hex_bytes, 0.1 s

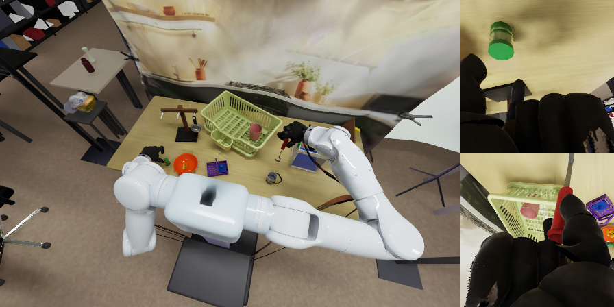R 254 704 484, -36 93 -11, 28 0 -96, 15, tips 19 -127 204, 13 -160 187, -4 -126 111, 10 -126 101, 20 -115 89. L -413 955 549, 48 87 14, -27 0 96, 46, tips 0 128 201, 10 181 193, -1 135 104, 16 126 89, 28 121 85. Camera 1042, 0 86 52, 100 0 0

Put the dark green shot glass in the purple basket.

800800800800800800FFF8008008008008008008008008008008008008008008007FC7FD8018008008007A3800800800800800800800800800800800800800800800
